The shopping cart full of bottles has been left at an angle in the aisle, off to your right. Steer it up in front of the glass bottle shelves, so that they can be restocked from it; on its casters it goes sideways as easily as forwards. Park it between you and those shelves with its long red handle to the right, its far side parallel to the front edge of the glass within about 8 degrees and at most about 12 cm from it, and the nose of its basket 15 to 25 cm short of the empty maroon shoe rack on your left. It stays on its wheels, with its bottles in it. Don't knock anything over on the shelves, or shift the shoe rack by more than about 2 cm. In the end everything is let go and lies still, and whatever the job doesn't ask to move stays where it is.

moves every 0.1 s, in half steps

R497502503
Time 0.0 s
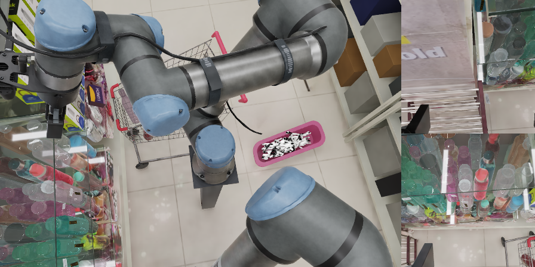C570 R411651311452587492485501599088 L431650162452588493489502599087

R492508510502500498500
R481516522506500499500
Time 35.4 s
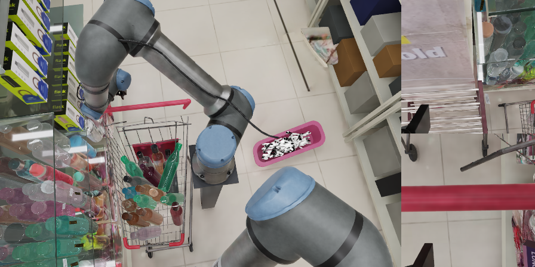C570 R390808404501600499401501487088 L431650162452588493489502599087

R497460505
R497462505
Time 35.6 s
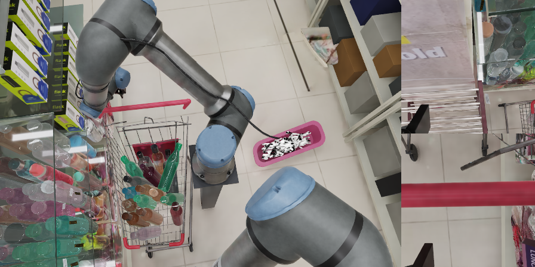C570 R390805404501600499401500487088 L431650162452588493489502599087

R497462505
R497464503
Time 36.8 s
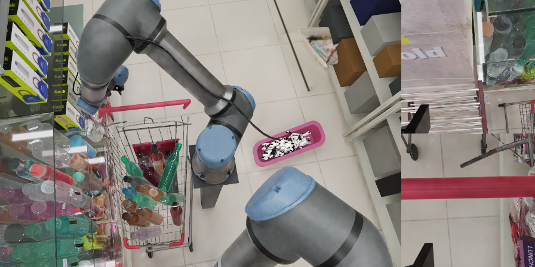C570 R390799405500600500401500487088 L431650162452588493489502599087

hold
hold
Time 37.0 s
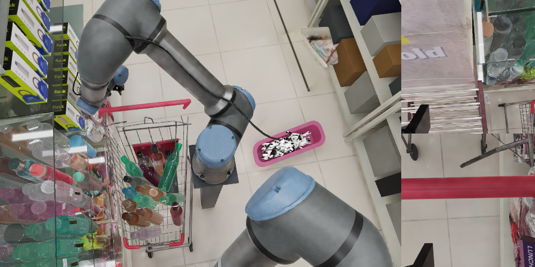C570 R390799405500600500401500487088 L431650162452588493489502599087

hold
hold
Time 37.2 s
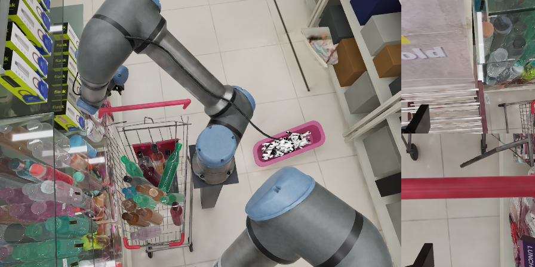C570 R390799405500600500401500487088 L431650162452588493489502599087

hold
hold
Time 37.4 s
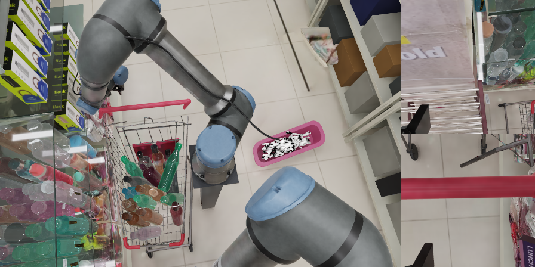C570 R390799405500600500401500487088 L431650162452588493489502599087

hold
hold
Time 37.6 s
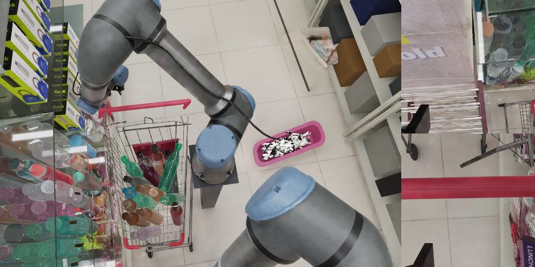C570 R390799405500600500401500487088 L431650162452588493489502599087

hold
hold
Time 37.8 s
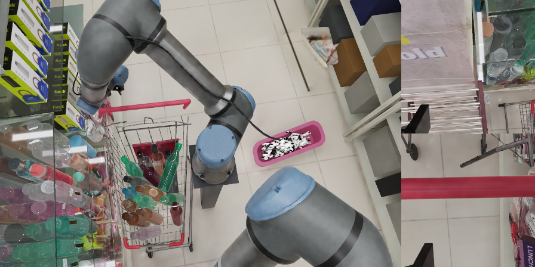C570 R390799405500600500401500487088 L431650162452588493489502599087

done
